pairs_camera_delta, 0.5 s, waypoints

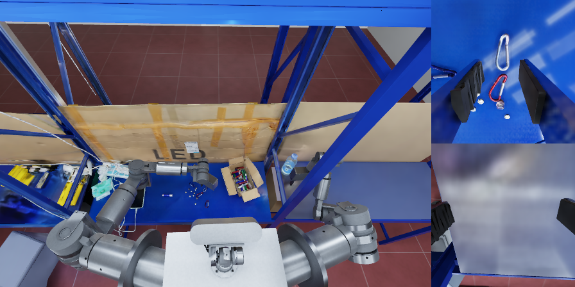R 517 244 1331, -3 59 81, 100 -4 6, 96. L -68 266 1332, -1 58 82, 82 48 -32, 32. Camera 1299, 1 -57 -82

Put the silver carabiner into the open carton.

L: position x=-1 y=+24 z=+33 grip=+1
